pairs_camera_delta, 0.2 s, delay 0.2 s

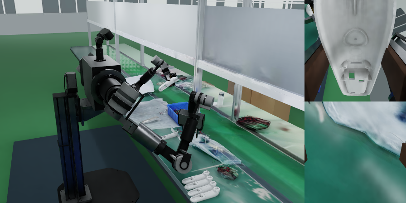R 221 190 1647, 4 74 67, 92 22 -31, 74. L 116 -124 1824, 7 46 -89, -41 -80 -44, 34. Camera 842, 0 -94 -34

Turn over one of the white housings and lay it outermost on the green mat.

R: position x=-54 y=-111 z=+91 rotation rx=+19.8 ry=-14.0 rz=+15.7 | L: rotation rx=-0.1 ry=+0.1 rz=+0.0 grip=-11
